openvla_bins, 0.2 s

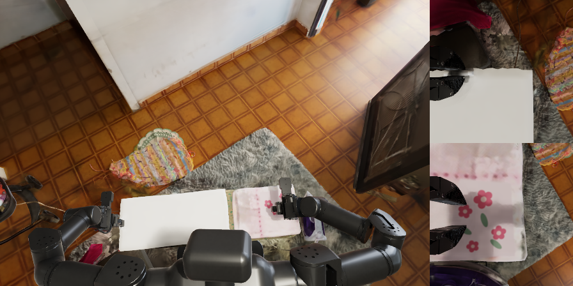R 313 323 1293, 2 27 96, 100 -5 -1, 34. L -483 413 1342, 2 39 92, 100 -9 2, 9. Camera 1410, -2 -40 -92

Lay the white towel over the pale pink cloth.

114 129 128 126 128 127 88 128 128 128 128 128 128 0
